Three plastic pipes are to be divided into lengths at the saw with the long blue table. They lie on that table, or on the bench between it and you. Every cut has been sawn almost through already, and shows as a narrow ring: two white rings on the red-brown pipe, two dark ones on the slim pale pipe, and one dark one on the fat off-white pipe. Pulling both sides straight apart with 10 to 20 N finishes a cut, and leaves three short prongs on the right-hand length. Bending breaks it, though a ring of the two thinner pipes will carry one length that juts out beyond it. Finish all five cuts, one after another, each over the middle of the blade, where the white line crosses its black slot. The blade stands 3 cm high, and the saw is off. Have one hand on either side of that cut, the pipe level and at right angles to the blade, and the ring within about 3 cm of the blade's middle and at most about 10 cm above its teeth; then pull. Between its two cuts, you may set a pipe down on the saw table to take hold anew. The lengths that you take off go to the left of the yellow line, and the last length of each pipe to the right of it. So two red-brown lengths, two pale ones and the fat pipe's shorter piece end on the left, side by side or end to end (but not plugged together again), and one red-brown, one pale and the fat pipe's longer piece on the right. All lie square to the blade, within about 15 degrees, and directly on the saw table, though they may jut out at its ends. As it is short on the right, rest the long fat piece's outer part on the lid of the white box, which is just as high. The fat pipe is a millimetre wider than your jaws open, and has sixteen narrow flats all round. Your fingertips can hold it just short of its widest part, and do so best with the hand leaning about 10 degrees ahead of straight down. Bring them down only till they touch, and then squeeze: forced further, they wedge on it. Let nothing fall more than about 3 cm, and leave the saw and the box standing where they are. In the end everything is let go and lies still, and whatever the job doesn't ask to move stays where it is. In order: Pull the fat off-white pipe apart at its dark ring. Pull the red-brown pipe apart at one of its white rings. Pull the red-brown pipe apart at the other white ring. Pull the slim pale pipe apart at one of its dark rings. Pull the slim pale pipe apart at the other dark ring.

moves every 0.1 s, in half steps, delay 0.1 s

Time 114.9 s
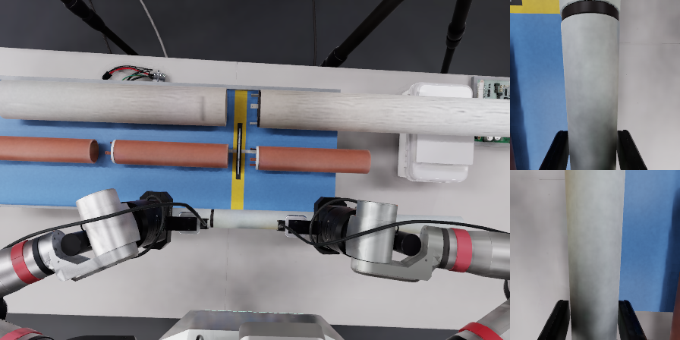C592 R539723219481598497504504600042e610643206 L453723222519598495496496400043e384653196

R509490528 L509492528
R507494516 L507496518
R507494516 L507496518
R509492522 L509494524e508482532
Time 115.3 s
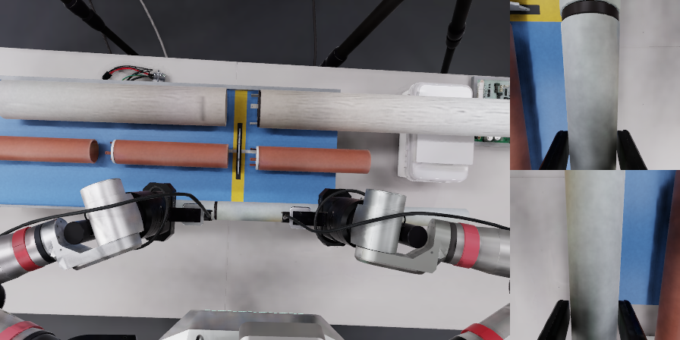C592 R541722222481598497504504600042e611641206 L455721226519598495496496400043e385651202

R511490529 L511492529e508476540
R509490530 L509492530
R511490527 L511492527
R511490525 L511494527
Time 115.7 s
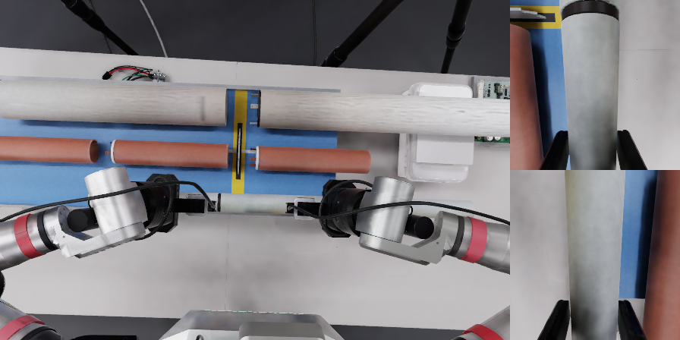C592 R543720228481598497504504600042e611638207 L457720231519598495496496400043e387648208

R511490527 L511494529e511484529
R507492520 L507494522e507476528
R505494520 L505494522
R507494524 L509496524
